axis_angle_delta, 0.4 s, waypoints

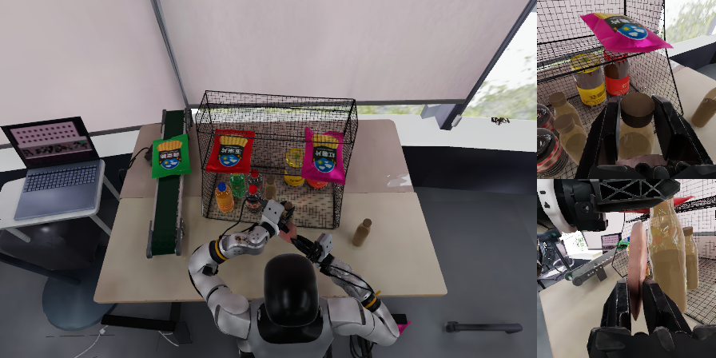R 240 -39 188, 65 76 1, 73 -62 -28, 10. L 322 -25 252, 76 -62 -20, -63 -78 1, 26. Camera -156 47 1129, 55 -1 -83, -4 -100 -1

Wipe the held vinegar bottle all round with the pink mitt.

right position: 0.6 1.3 -0.3; rotation: 0.20 0.96 -0.19 3.3; gripper: 0.0
left position: 0.4 -0.2 0.3; rotation: 0.12 -0.45 0.89 2.3; gripper: 0.0
